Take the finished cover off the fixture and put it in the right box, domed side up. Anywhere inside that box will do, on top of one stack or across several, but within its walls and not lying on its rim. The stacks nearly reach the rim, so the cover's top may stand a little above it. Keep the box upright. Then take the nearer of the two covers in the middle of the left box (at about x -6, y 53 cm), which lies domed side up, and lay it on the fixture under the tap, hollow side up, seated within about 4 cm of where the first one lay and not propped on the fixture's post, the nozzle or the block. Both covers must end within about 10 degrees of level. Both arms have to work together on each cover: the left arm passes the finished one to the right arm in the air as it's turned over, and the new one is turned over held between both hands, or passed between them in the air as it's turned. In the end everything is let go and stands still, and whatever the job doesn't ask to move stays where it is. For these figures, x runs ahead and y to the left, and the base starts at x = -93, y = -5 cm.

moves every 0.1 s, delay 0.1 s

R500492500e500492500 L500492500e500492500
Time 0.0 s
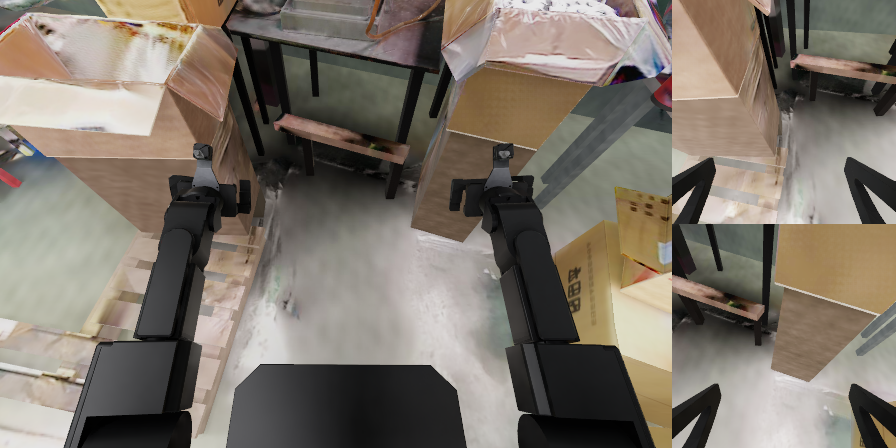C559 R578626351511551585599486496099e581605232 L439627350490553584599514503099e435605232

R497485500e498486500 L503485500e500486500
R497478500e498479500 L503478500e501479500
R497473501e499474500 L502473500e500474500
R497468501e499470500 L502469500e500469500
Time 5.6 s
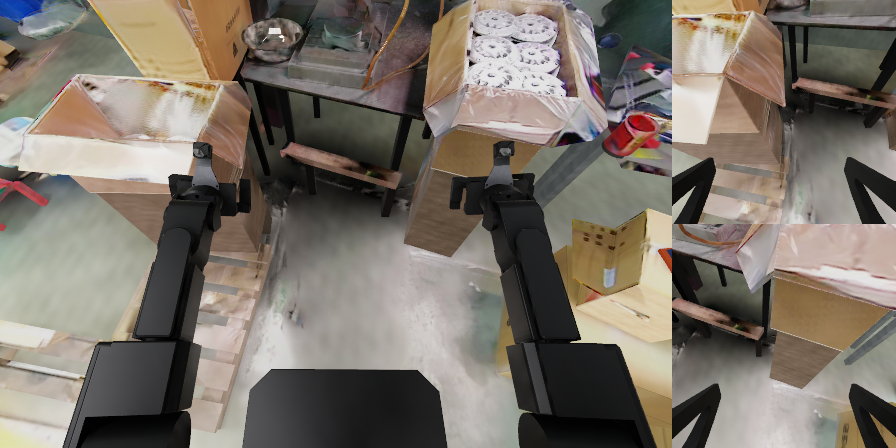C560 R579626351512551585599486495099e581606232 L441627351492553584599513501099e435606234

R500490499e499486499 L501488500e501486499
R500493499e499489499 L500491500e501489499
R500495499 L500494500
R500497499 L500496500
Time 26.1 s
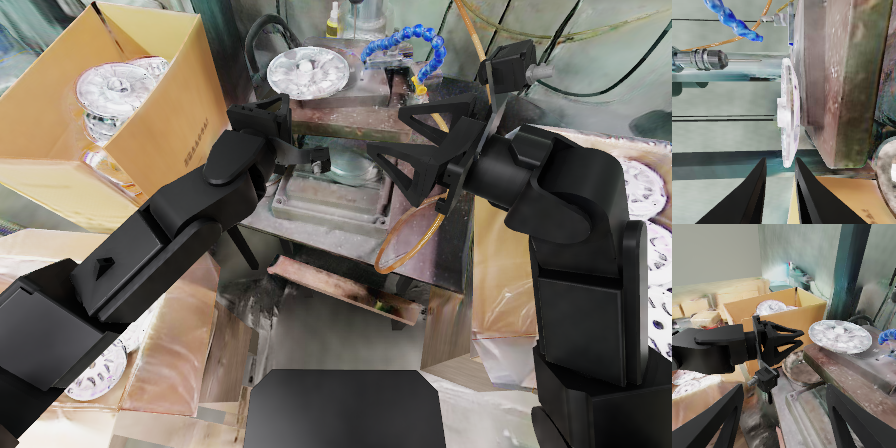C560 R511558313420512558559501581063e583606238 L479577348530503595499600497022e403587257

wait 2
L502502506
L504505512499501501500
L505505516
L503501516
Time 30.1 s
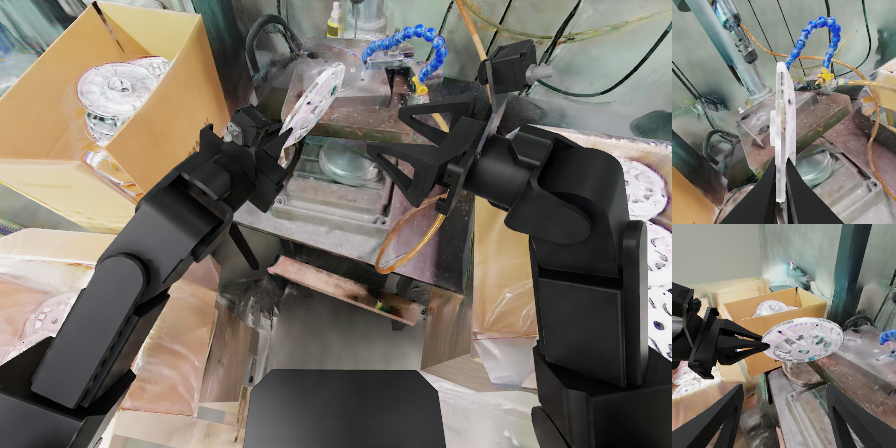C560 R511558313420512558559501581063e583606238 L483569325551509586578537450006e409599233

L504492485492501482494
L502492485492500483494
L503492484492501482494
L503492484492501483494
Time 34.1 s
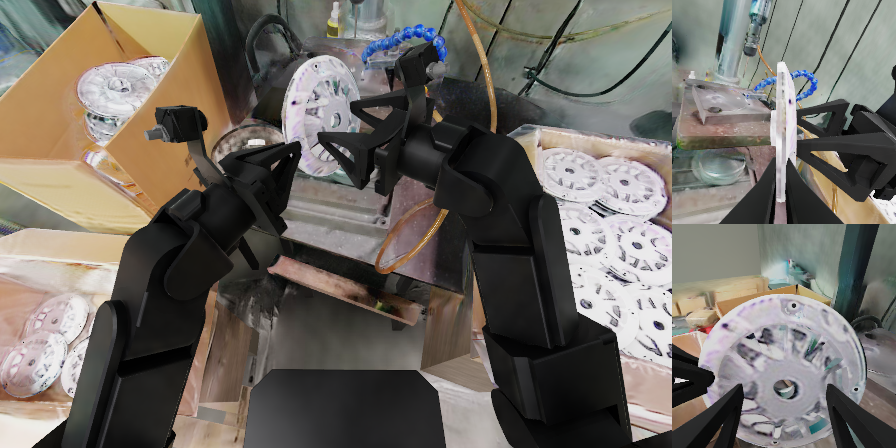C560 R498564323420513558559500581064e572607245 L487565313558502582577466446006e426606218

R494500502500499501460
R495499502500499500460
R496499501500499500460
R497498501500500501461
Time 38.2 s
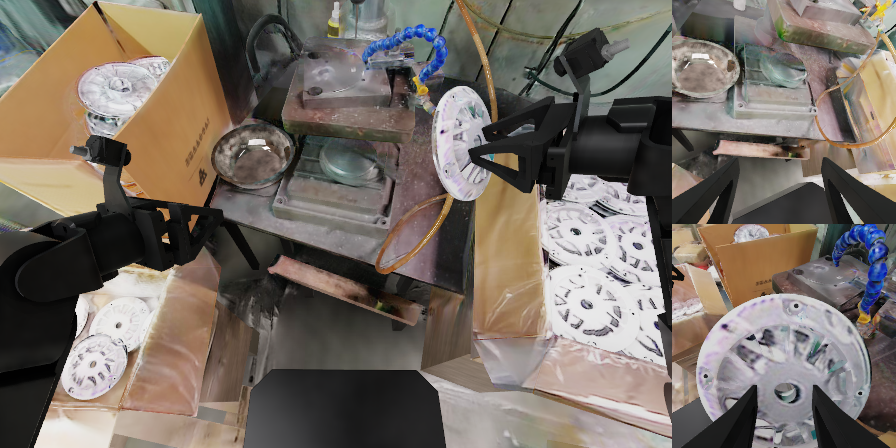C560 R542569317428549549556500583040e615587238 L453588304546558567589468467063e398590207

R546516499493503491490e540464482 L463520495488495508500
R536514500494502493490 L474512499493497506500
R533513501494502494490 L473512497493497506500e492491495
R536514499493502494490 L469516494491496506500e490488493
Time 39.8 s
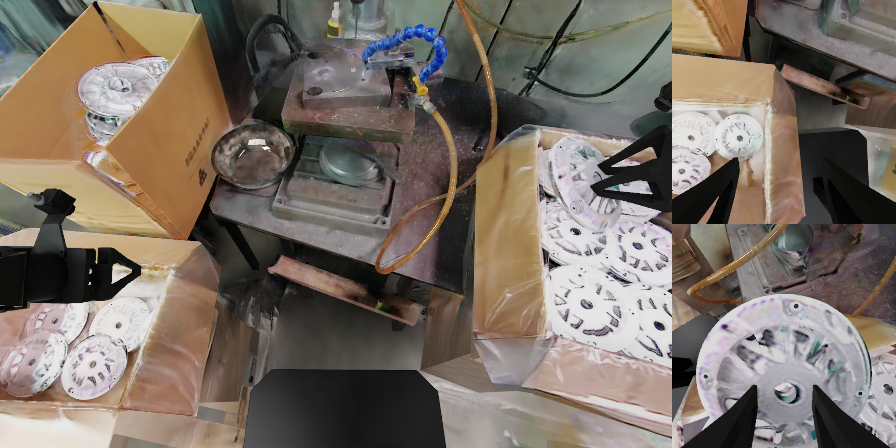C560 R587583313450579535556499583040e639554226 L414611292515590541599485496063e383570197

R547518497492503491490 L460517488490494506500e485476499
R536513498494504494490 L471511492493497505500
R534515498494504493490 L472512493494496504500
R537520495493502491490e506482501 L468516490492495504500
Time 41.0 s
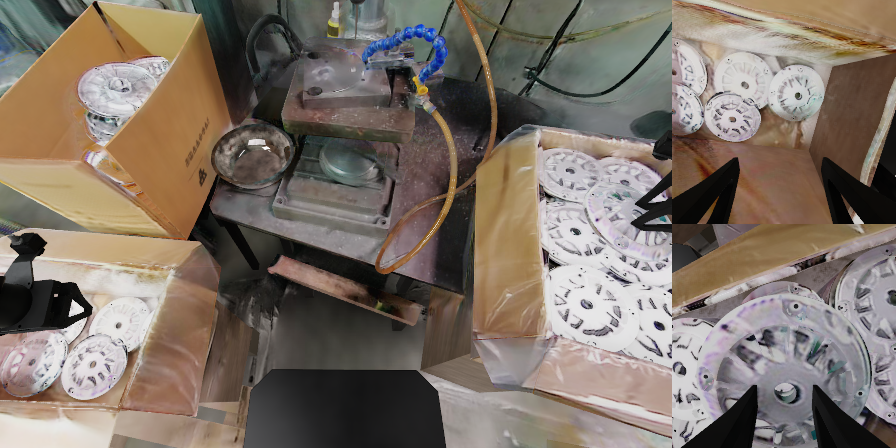C560 R615602311475595519557499582040e641548230 L386631279500599513599499511063e375559200

R515531498493502492490 L466522494491496503500e493493517
R509522499495502496490 L473511501495497503500e493493516
R505510499497502500490 L474512501495498502500
R506501501 L474518500494497501500
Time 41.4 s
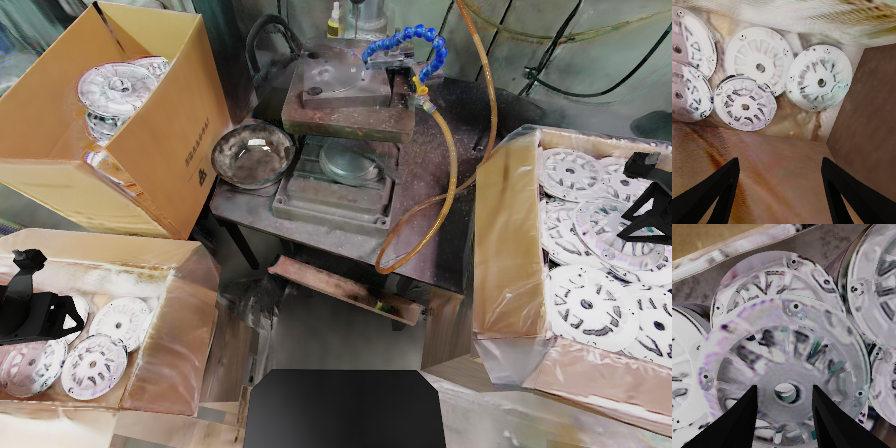C560 R617611310481597512557501582040e640550232 L378639276499600502599501513063e374558204

R507499501 L468524497492496502500
R506499500 L475514499496497502500
R506500500e502492500 L477516499496496502500
R506500500e503492501 L478522499496497502500
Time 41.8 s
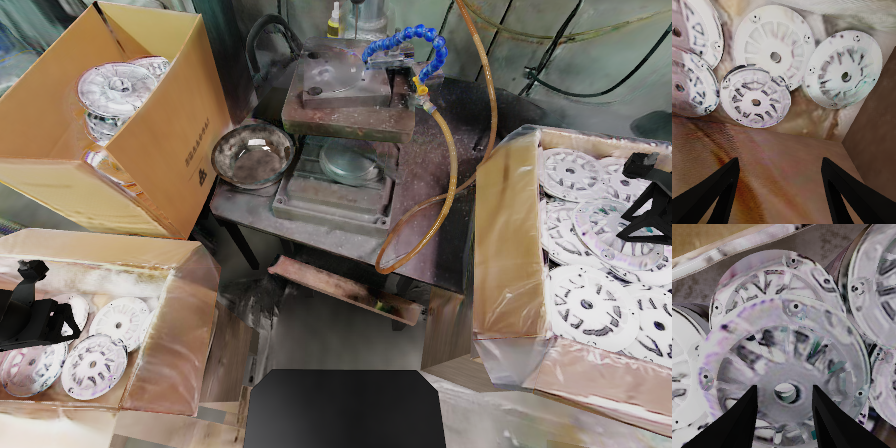C560 R617611311480597513557501582040e640550233 L370647273498600493599503515063e374561209

R505499499 L474528498495496502500
R507497499 L482519498496497501500
R505497500 L485521498497497501500
R503498500 L486526500
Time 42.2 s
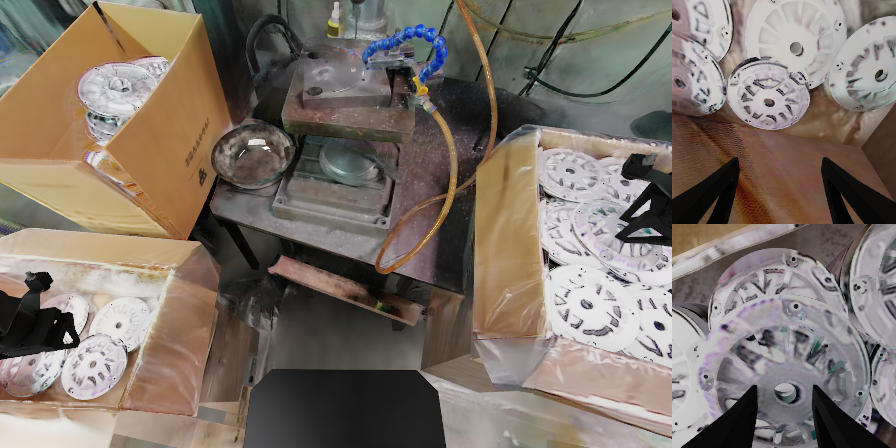C560 R618612310481597512558501582040e640549233 L364657271497599488599505516063e376565213

L488532499499497500500
L490523497498497501500
L490517500499497501500
L492514504
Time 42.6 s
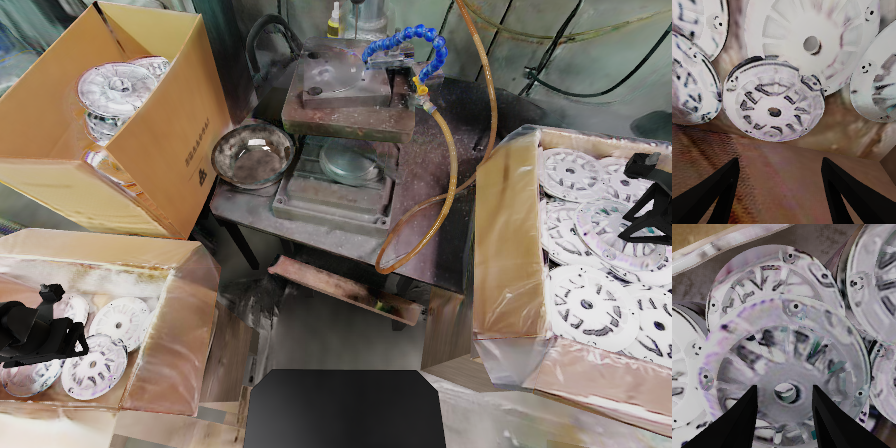C560 R619611310481598512558501581040e641549233 L362668269497599486598505517063e379570217

L493514504
L496512502
L495509503
L495506505
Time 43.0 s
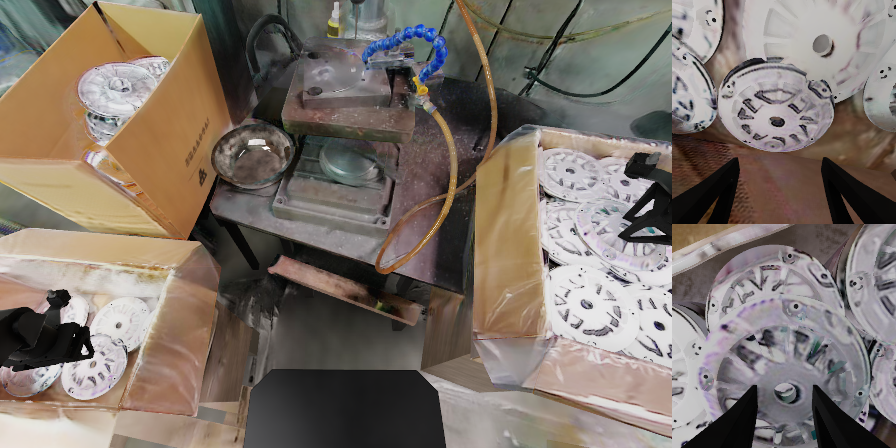C560 R619611310481597512558501581040e641549233 L361674268497599486598505518063e380573220

L495505506
L495504506
L496505505
L496505505
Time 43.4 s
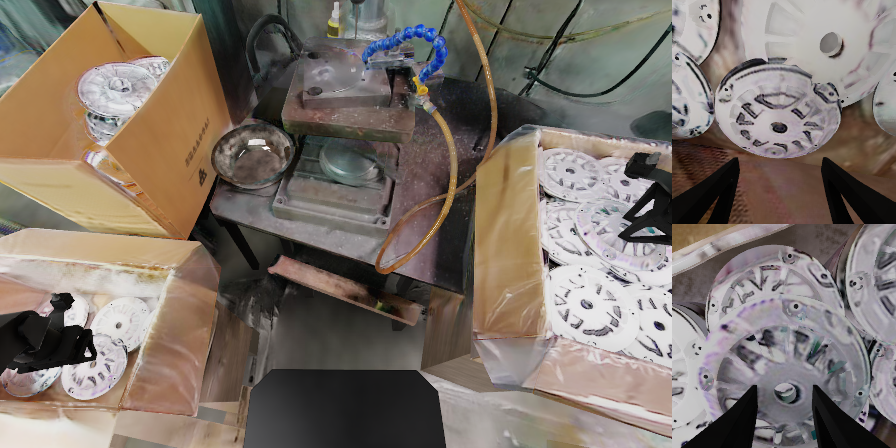C560 R619611310481597512558501581040e641549233 L360677267497599486598506518063e381574222

L497502506
L496498506
L496496508
L496496508
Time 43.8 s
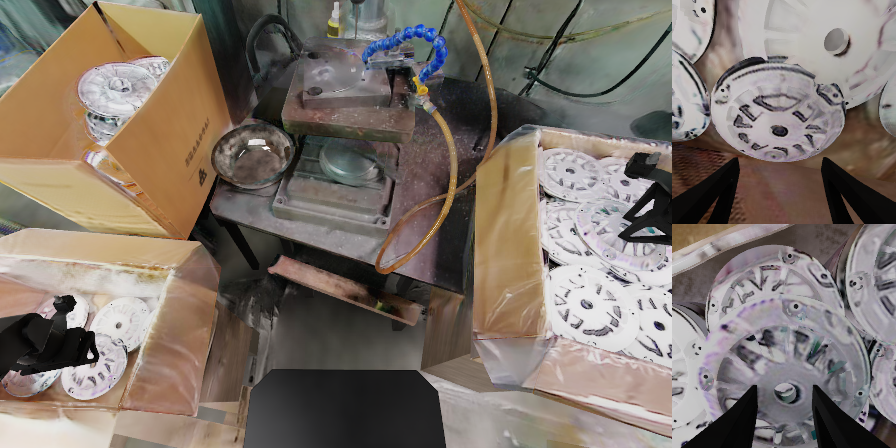C560 R619611310481597512558501581040e641549233 L360678267497599485598505518063e382575223

L496496508
L496496508
L497497506
L498498502
L498498501
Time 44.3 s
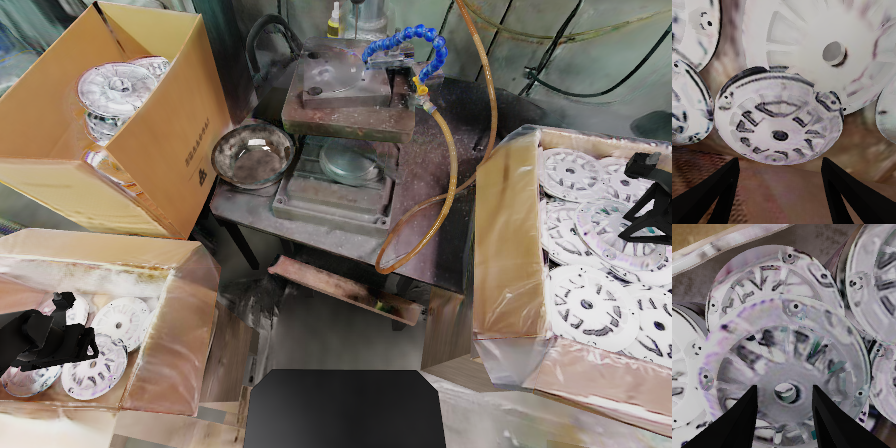C560 R619611310481597512558501581040e641549233 L360678268497599486598506519063e382575224

L499498501
L499498501
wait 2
R500502500
R500505500
R500506500
R498508500
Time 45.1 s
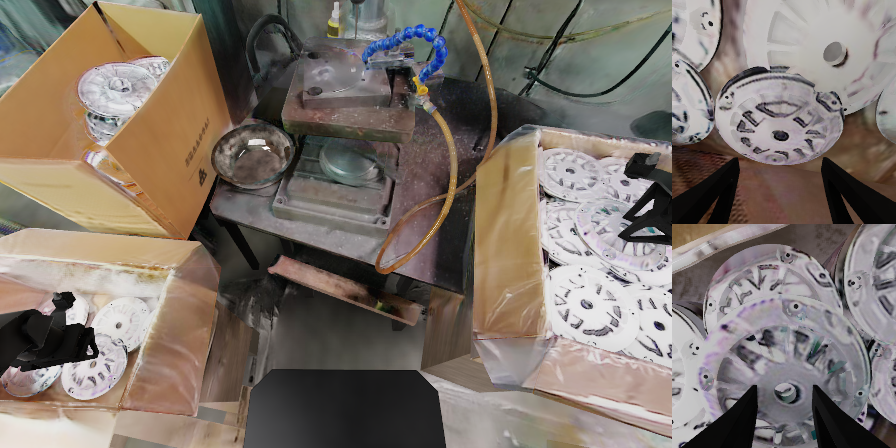C560 R619612311482598513558500581040e641549233 L360678269497599486598506519063e382575224

R498510499
R497509499
R495511498
R495512499
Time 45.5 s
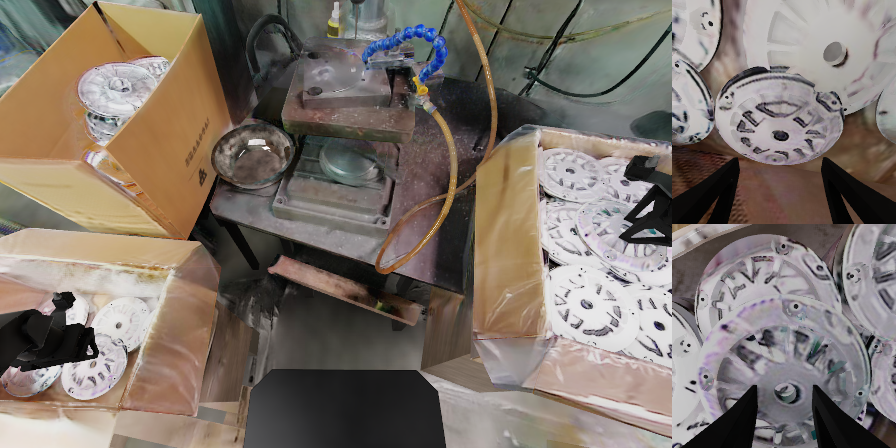C560 R620613311483598513558499581040e640549233 L360678269497599486598506519063e382575224

R495510499
R495510499
R496511499
R495510499
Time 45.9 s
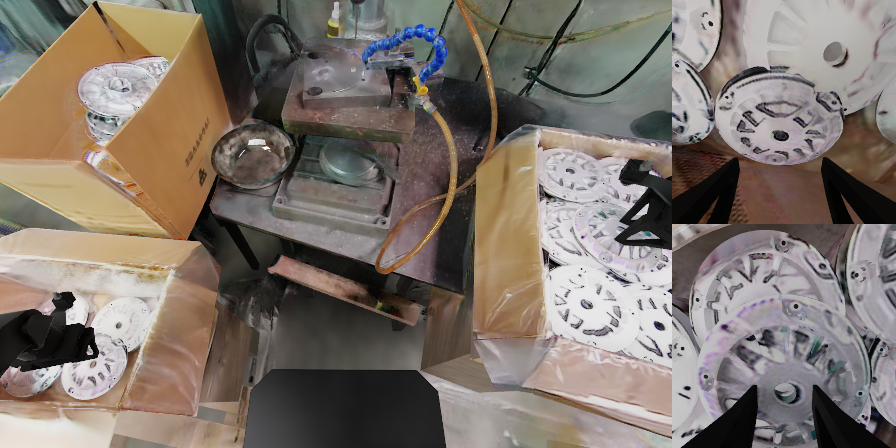C560 R620615311483598513558499581040e640551233 L360678269497599486598506519063e382575224

R495511499
R496511499
R496510498
R495513497
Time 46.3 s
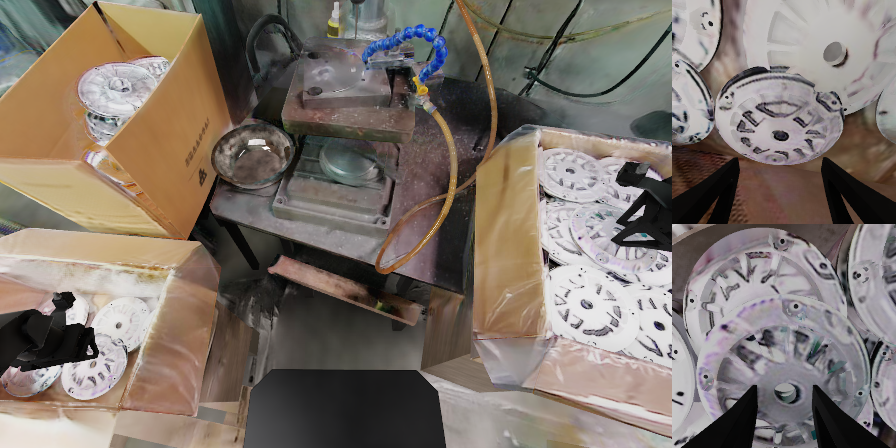C560 R620616311482597514558499581040e640552233 L360678269497599486598506519063e382575224

R495515497
R494515496
R500500500500500500490
hold
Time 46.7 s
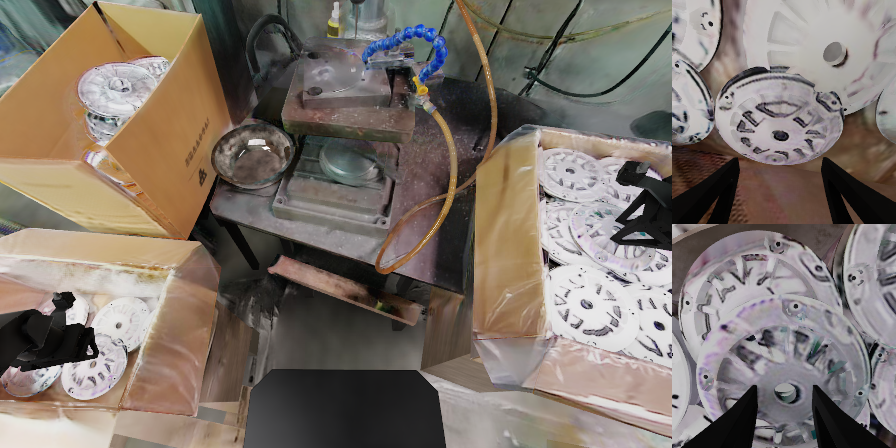C560 R621617312482597515558498582040e639552233 L360678269497599486598506519063e382575224

hold
R497503499
R497503500500500501525
R499502499500500500525
R499502499499500500524
R498502499499500501506
R497501500
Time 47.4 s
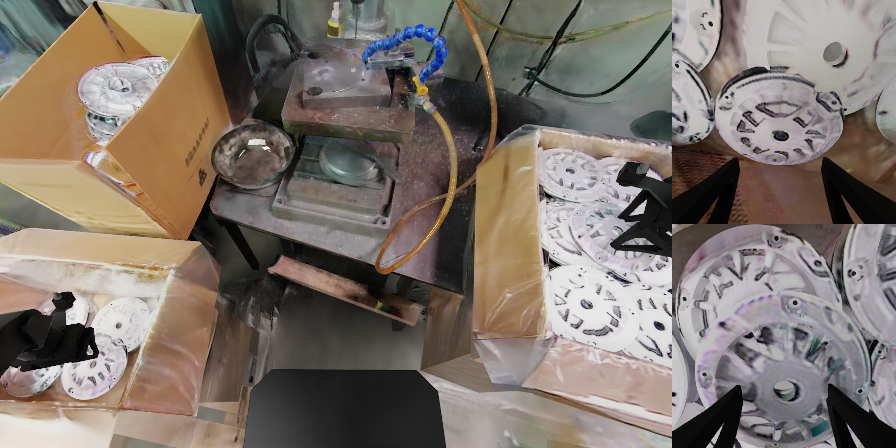C560 R621617312484598515558497582064e639552233 L360678269497599486598506519063e382575224

R498500501
hold
R495485501502501504472 L499506498
R493469501504501508472 L499513496
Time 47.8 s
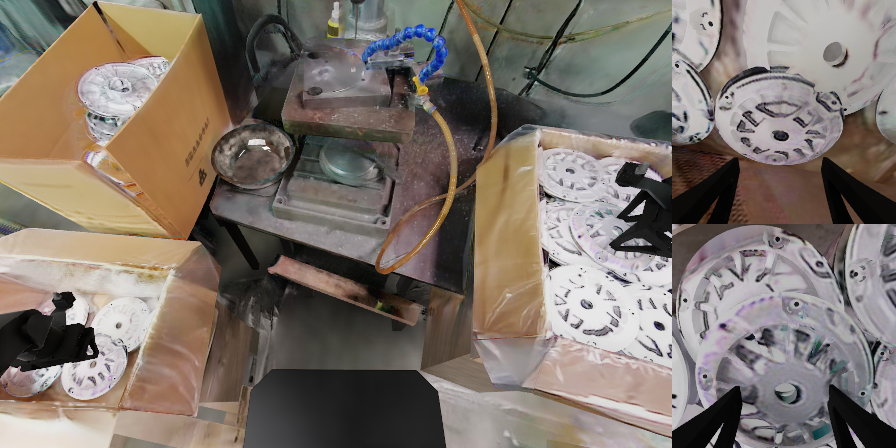C560 R619616312479596515559500581052e640551233 L359678269497599487598506518063e382576224

R495463499504500507484 L499516494
R491463499505501505500 L502516494
R480468499507502506500 L502515495
R471473495507500508500 L500513497498499501500
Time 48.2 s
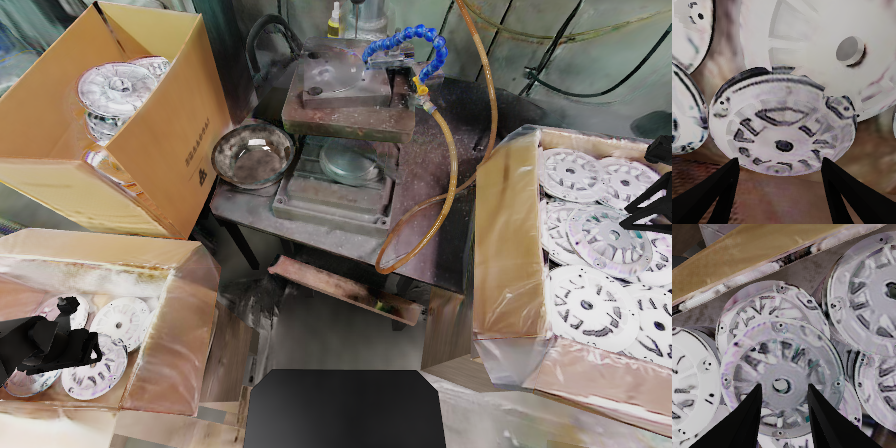C560 R614604313468592524563502578035e641547229 L359684267496599487598506518063e384578227

R471472495507500508500 L501511498
R472469498507501508500 L502509499
R472470497507500507500 L501508499
R470472496507500507500 L500508499
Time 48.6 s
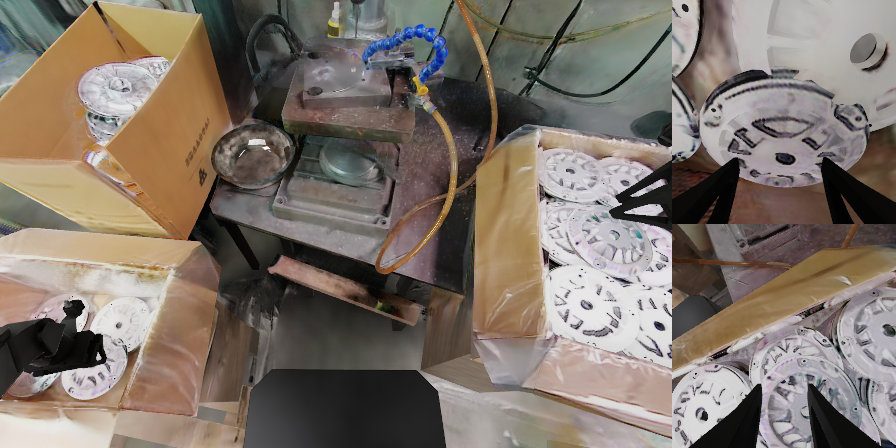C560 R603595313457584533566504575035e642546224 L358687267496599486598507519063e386579231

R468472495507501508500 L502508500
R469474495507501508500 L502508499
R466476494508501509500 L502505498
R464477494508501509500 L501502499
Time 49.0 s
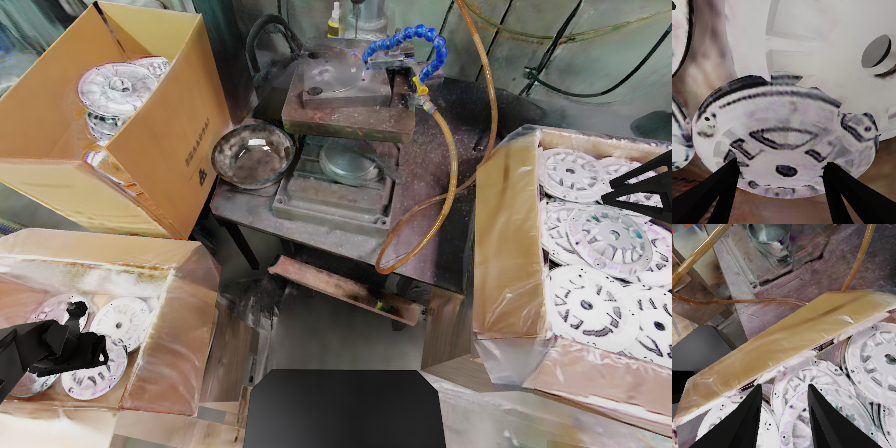C560 R593586313450574544570504572035e642547220 L359690266496599486598507519063e387580234

R462480492507500509500
R461480492508501510500
R460480493508502510500 L502500501
R461484491508501509500 L502500501
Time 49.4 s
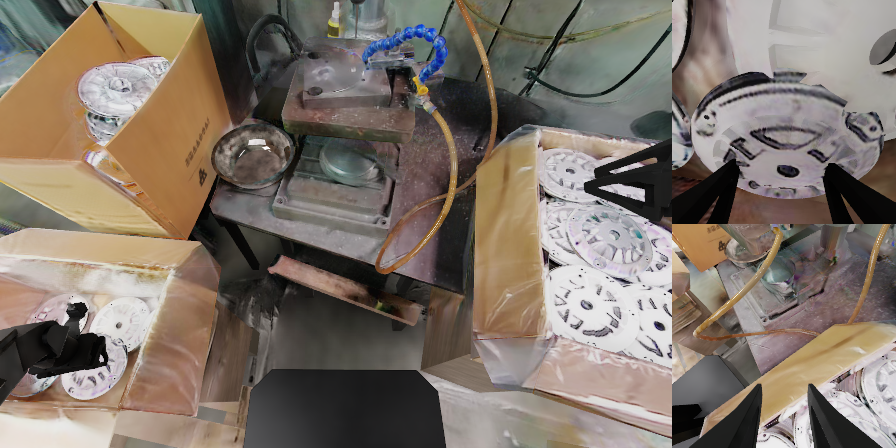C560 R580579312443562554573508568035e639555216 L358690266496599485598507519063e387580235

R461484491509501509500 L502500502
R461484490508502509500 L502500501
R461485490508501509500
R460485489508501509500
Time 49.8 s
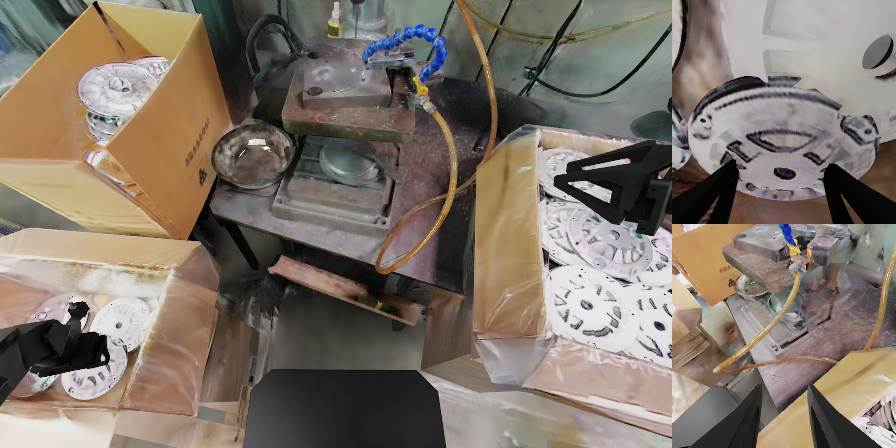C560 R567574311439548563575509565035e632567214 L359690267496599485598507519063e388581235

R460488489508502510500
R459489487507501509500
R459490487507502509500
R458487487508502509500
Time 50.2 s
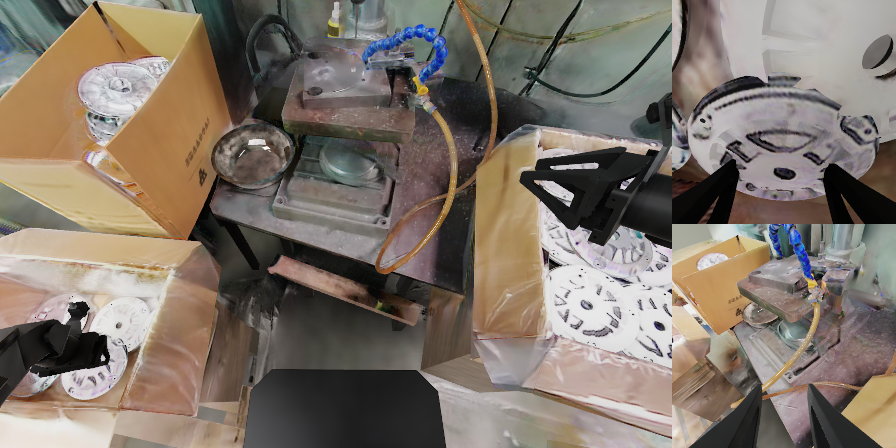C560 R555572310440534572579511561035e622580212 L359690267496599485598507519063e388581235

R459488486507501510500
R460488487508502510500
R462489488507503510500
R462489487506501510500
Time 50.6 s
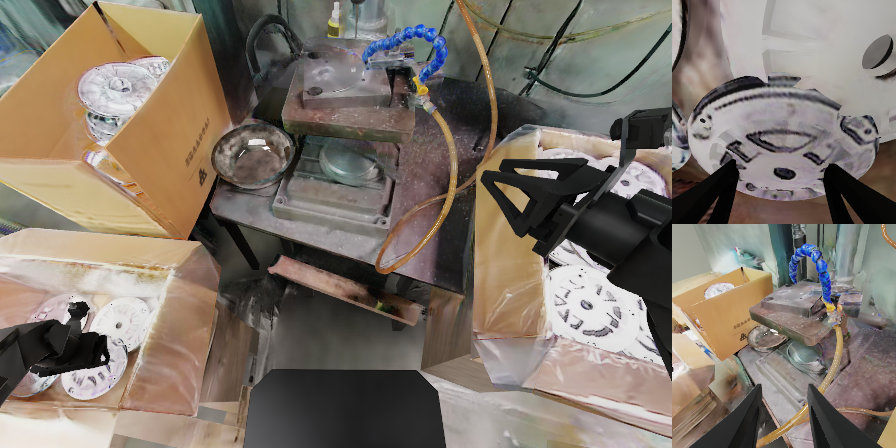C560 R541569307441519578580516557035e609592211 L359690267496599485598507519063e388581235

R476491490505500506500
R482493492503501505500e474513492
R483494493504502504500e472513491
R479491492504501506500
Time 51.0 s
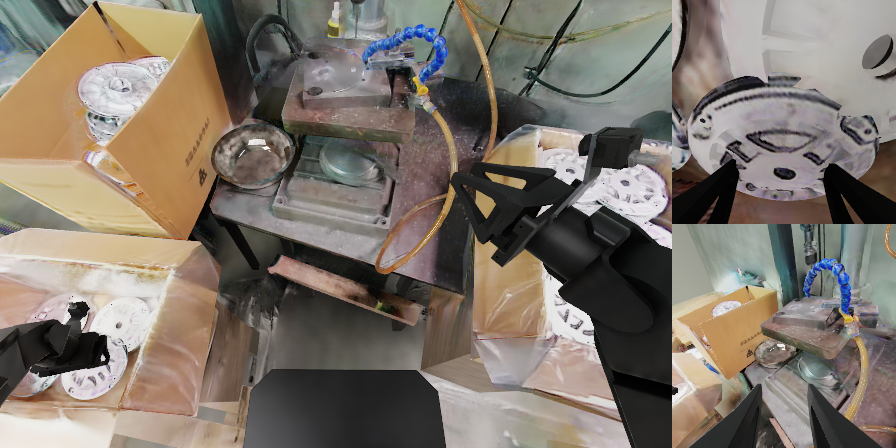C560 R533567306442509581581519556035e598599208 L359690267496599485598507519063e388581235

R484494492503500504500
R488493494503500503500
R490495494
R490494494502500502500
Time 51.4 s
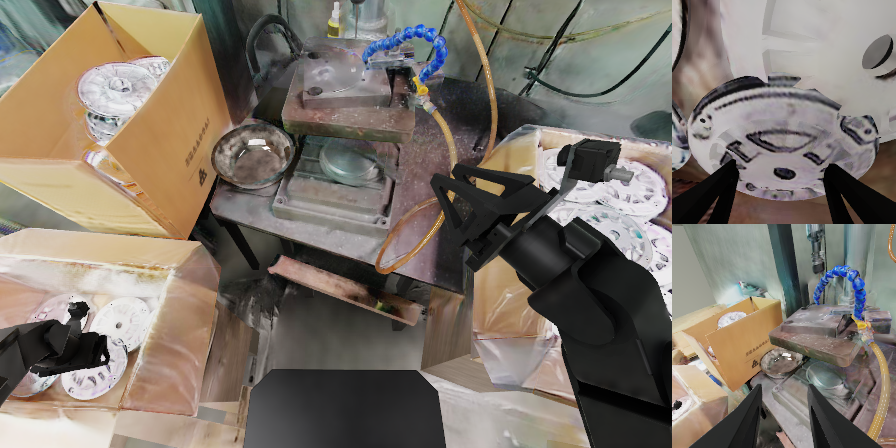C560 R528567305443505582581520555035e590603206 L359690267496599485598507519063e388581235

R491493494503500503500e483504493
R490494494502500503500e482505492
R494496497
R497496498
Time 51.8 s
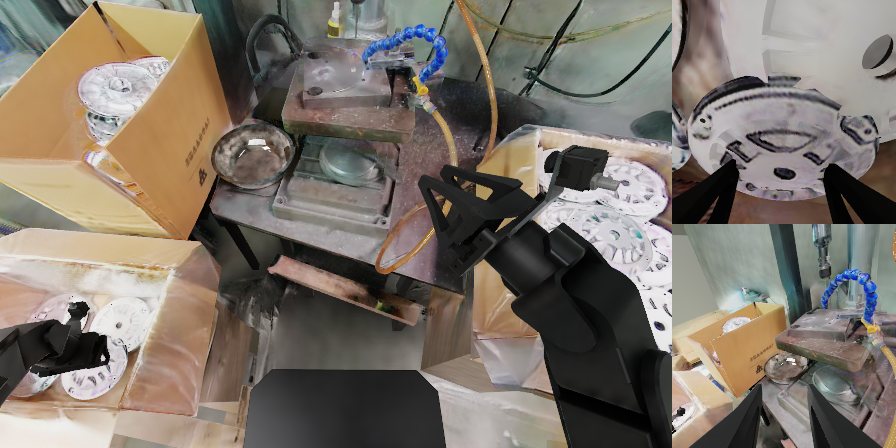C560 R525566304443502582581521555035e585604205 L359690267496599485598507519063e388581235

R498497497
R499497498
R499497498
R499497497
R499497498
R499497498
R500497499
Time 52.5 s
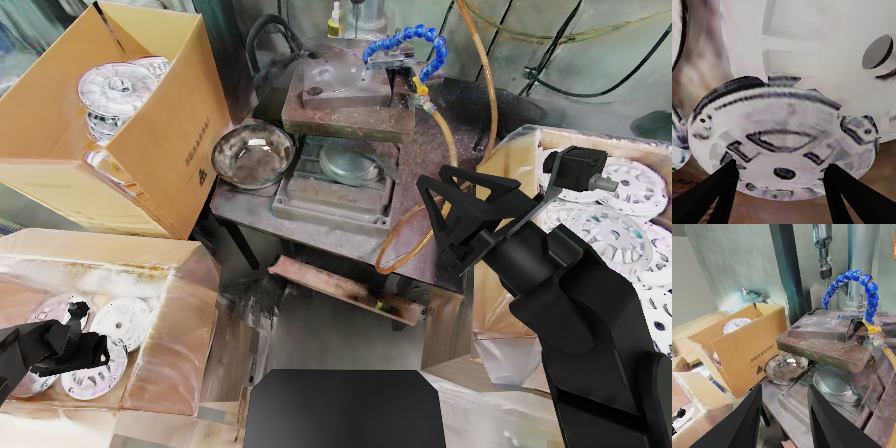C560 R524566303443502582580521555035e584605205 L359690267496599485598507519063e388581235

R500498499
hold
hold
hold
L500499500500500500460
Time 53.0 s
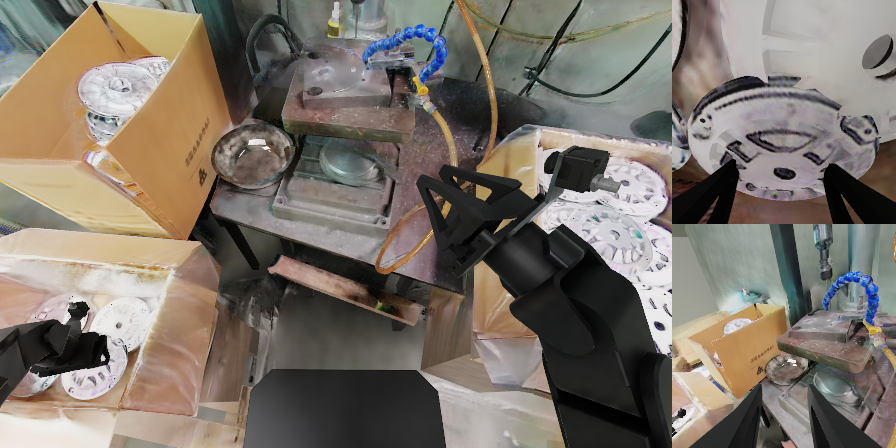C560 R524565303443501582580521556035e584605205 L359690267496599485598507519063e388581235

L500499500500500500460
L500499500500500500460
L500499500500500500460
L500499500500500500460
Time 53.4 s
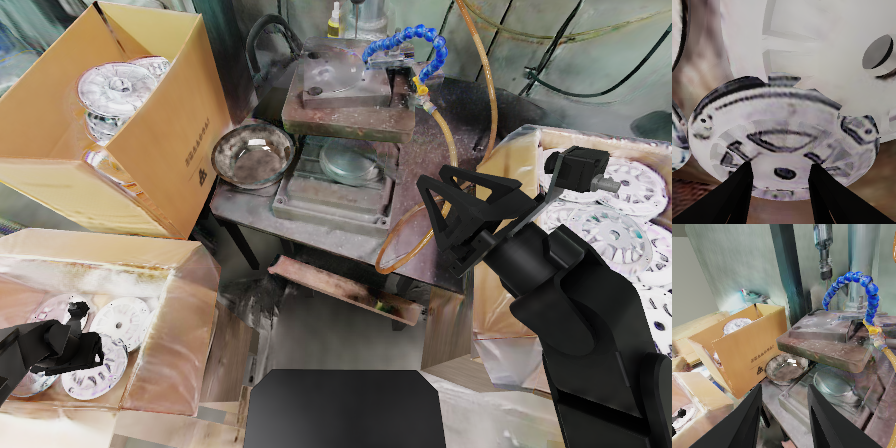C560 R524565303443501582580521556035e584605205 L359690267496599485598507519040e387581235

L500499501500500500460
L500487500
L500475500
L501461505504503500490
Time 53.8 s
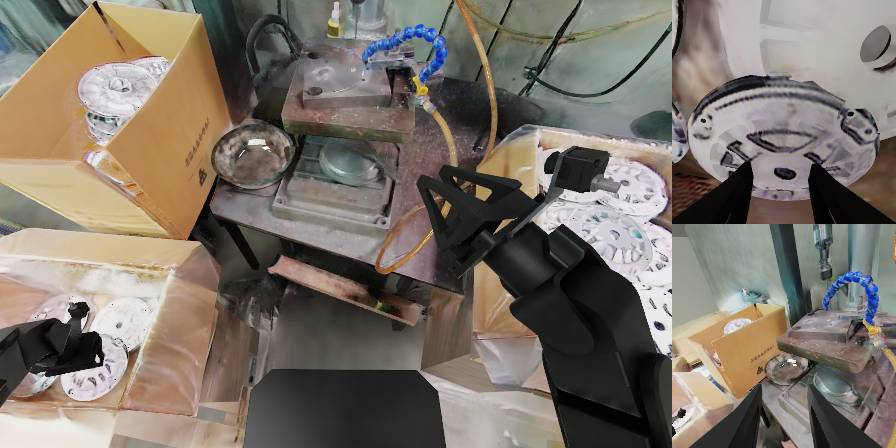C560 R525565303443501582581521555035e584605205 L361687265497599483598506520040e386579230

L500452511506504500490
L506443515507506500490
L512439520508506499490
L516436522509507499490
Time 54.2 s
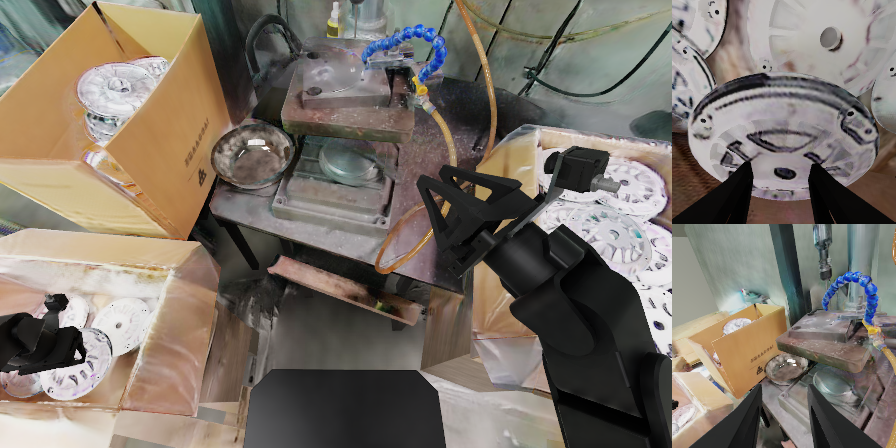C560 R524565303443501582580521556035e584605205 L362669268498599489598504518040e379570216

L514436522509506500490
L515436520509506499490
L516436519509507499490
L520438518509508499490e492473481
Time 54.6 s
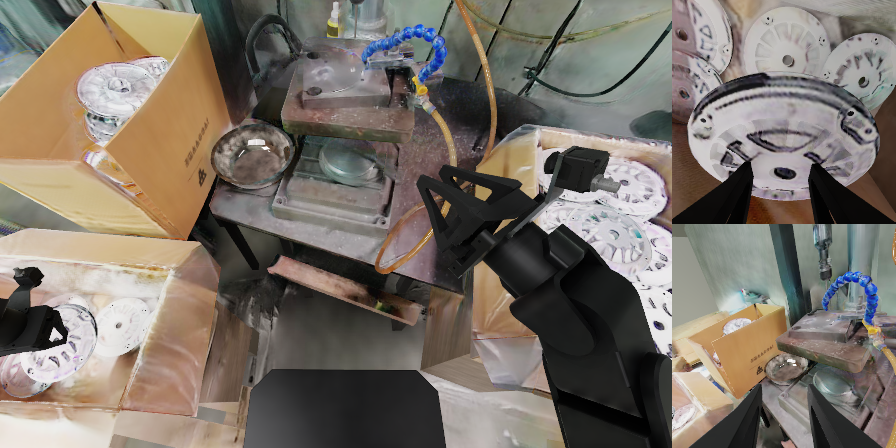C560 R524565303443501582580521556035e584605205 L367646274499600500599501514040e374558207

L525440520509508499490e495478484
L534446523511509497490
L539449523512512497490
L538460520511511497490
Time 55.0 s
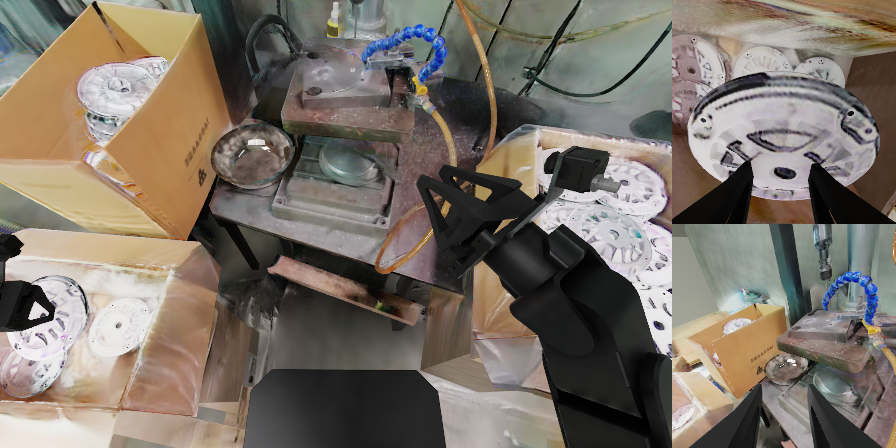C560 R524565303443501582580521556035e584605205 L378626282503599513600497503040e372552202

L536471516509510498490
L533477514508509498490
L524483510506507498490
L525483511507507498490
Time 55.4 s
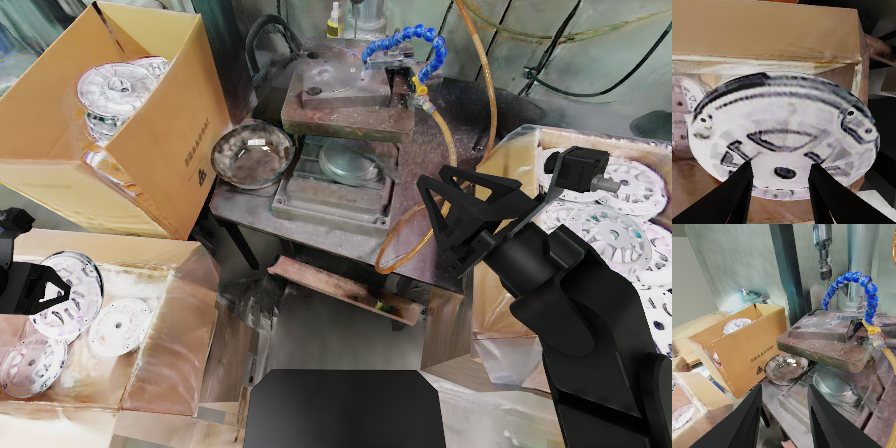C560 R524565303443501582580521556035e584605205 L390618286508597521599494492040e372551202

L528482514508508498490
L536479517510510496490
L527483515508507497490
L527484513507506497490
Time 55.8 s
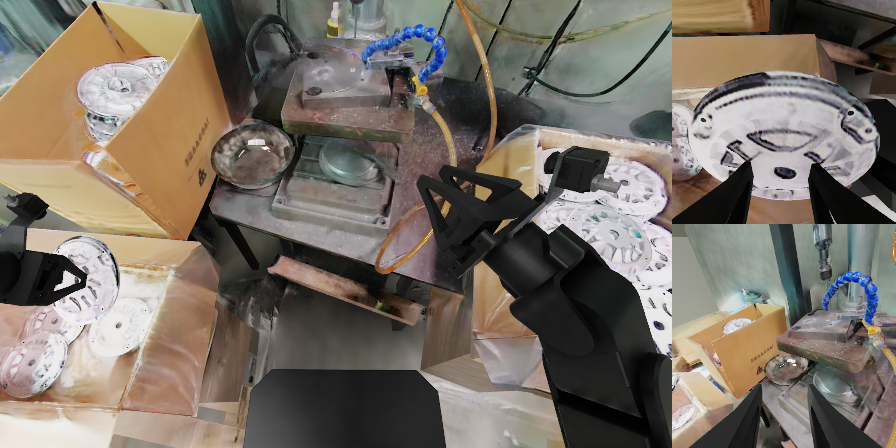C560 R524565303443501582580521556035e584605205 L399613291513595529598492482040e372552203

L532482515508508497490
L538478518510510497490
L527483513508507498490
L527484512507506497490
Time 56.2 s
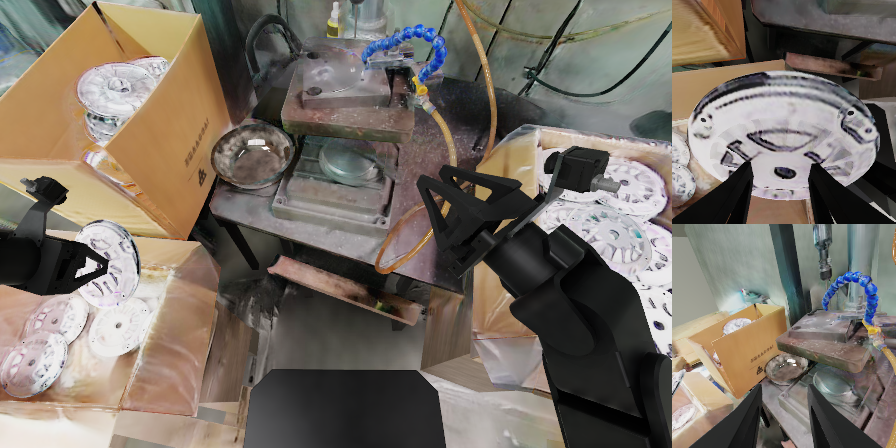C560 R524565303443501582580521555035e584605205 L409608295519592535596491472040e372555205

L531483513508507497490
L538478517510509497490
L528482512507507497490
L528483511507507497490
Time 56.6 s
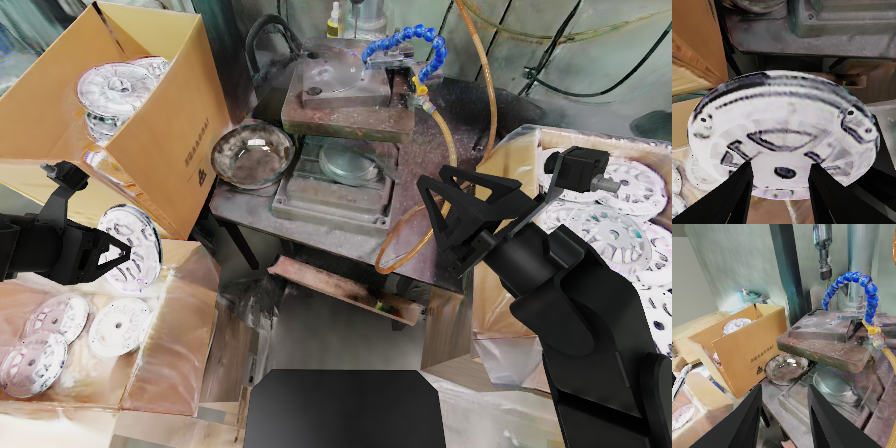C560 R524565303443501582581521555035e584605205 L420603299525588541592490463040e373559209

L531482512508507497490
L539478514509509496490
L529482510507507497490
L527483510507506498490e508516513
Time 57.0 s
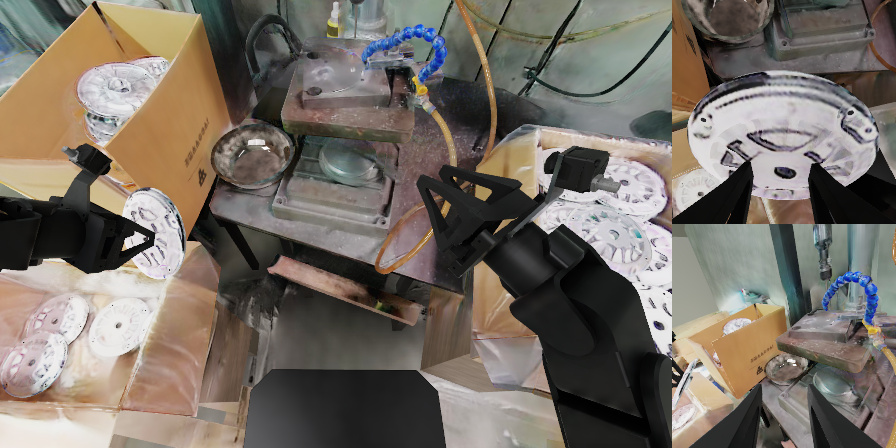C560 R524565303443501582581521555035e584605205 L431598303533583545589490455040e375564214

L532482511507506497490e510519516
L541477514509508495490
L528482509507506497490
L527483508507506497490
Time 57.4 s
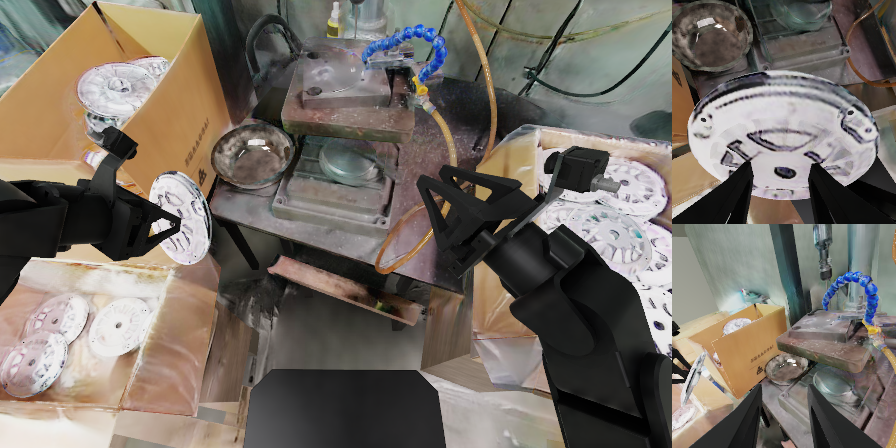C560 R524565303443501582581521555035e584605205 L441593307539578548585490448040e379570220

L532482509507506497490
L540477512509508496490
L529481508507506496490
L527483507506505497490
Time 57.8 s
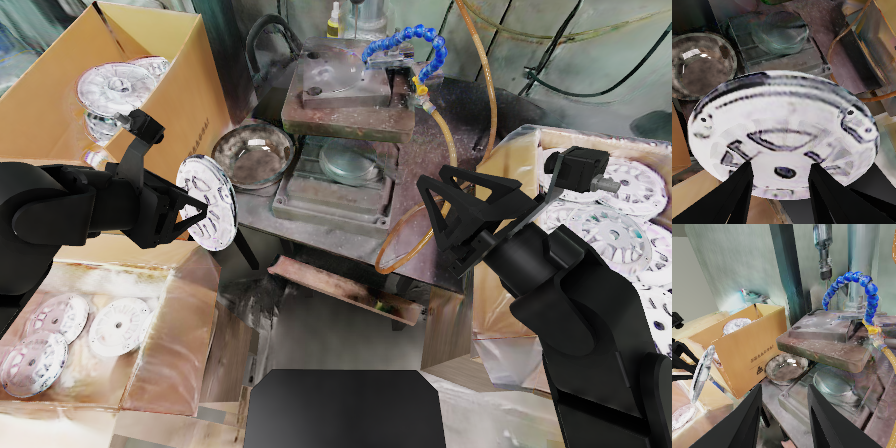C560 R524565303443501582581521555035e584605205 L452589310545573551580491441040e383576227

L531482507506506497490
L541476509508508495490
L528481507507505497490
L527483506506505497490
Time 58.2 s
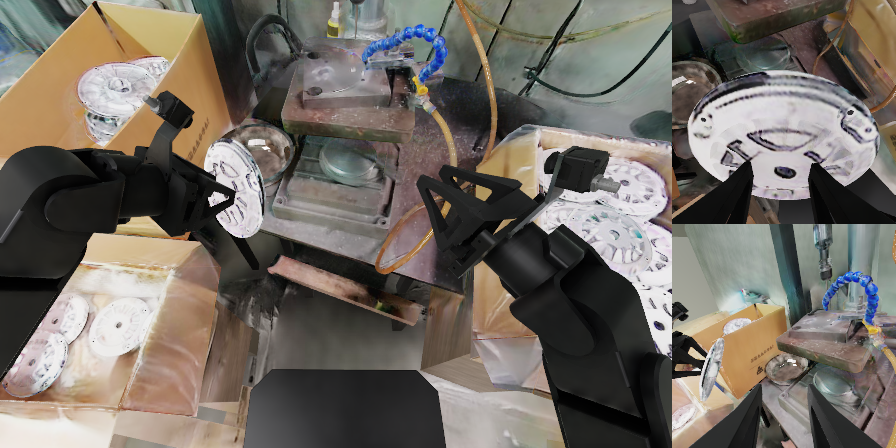C560 R524565303443501582581521555035e584605205 L463584313551568552576492435040e388581235

L532482506506505497490
L540477509508506495490
L529481505506505496490e512504523
L526482505506505497490e510501523
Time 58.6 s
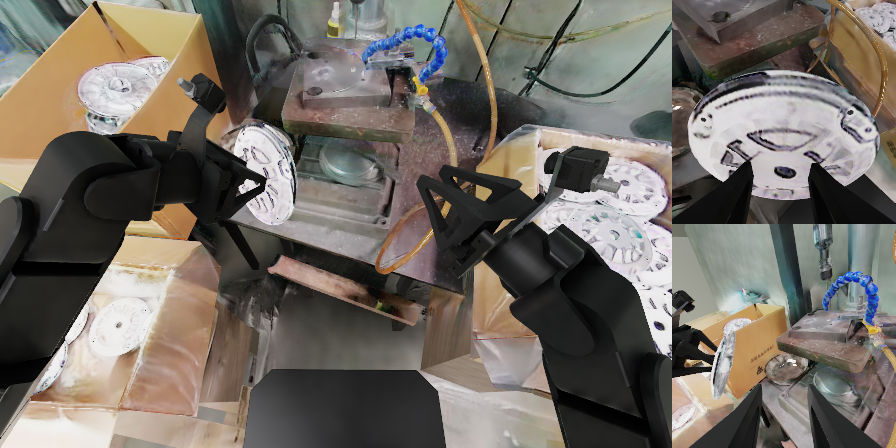C560 R524565303443501582581521555035e584605205 L475580315558562553572493431040e395586243

L529481506506505497490
L537477508507506495490
L529483506505505496490
L526486507505504498490
